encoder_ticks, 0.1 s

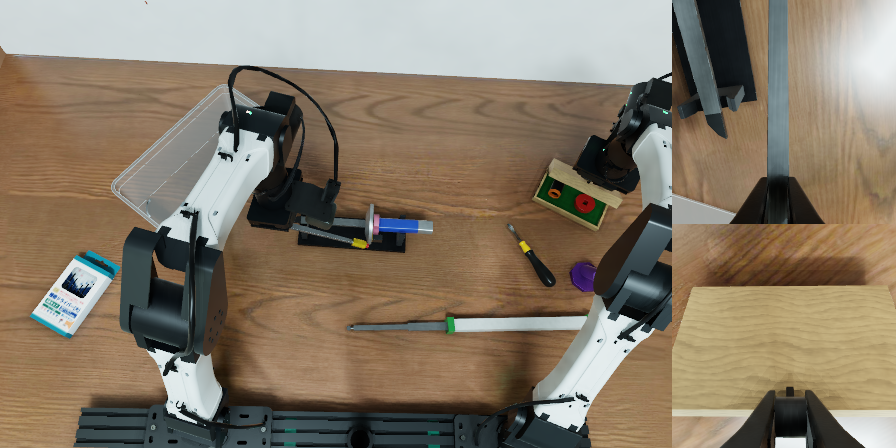R joints -19 128 109 -56 3 9, 463 -423 101, 23 -12 -97, -48 -88 0, 14. L joints -15 109 91 -75 8 86, 329 144 142, -8 -11 -99, -98 17 6, 10. Camera -23 57 933, 41 0 -91, 4 -100 2
1833,3510,3288,1406,2081,2147,14,1878,3291,3080,1198,2135,3024,10

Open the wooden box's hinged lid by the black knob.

1834,3512,3288,1406,2079,2149,8,1875,3278,3104,1191,2183,3041,0
